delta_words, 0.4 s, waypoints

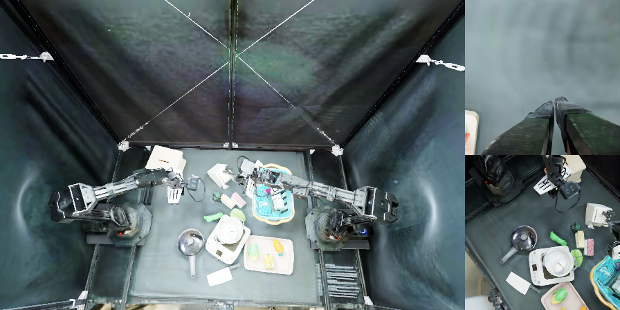R 29 966 369, -76 59 26, -33 -1 -94, 0. L -210 1106 353, 21 98 -1, -1 -1 -100, 0. Camera 1229, 2 89 45, 100 -2 0

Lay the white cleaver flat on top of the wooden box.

R right 0 tipaway 0 open 1 L right 106 up 29 near 68 tipaway 1 ccw 7 tipright 1
